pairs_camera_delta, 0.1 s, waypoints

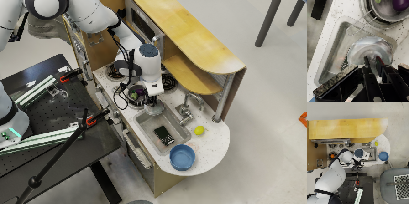R -1 4 1409, 5 56 83, 49 -74 47, 18. Camera 1363, 0 -54 -84

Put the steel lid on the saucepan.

position x=-24 y=-22 z=+3 rotation rx=+0.0 ry=+2.7 rz=+4.3 grip=-18
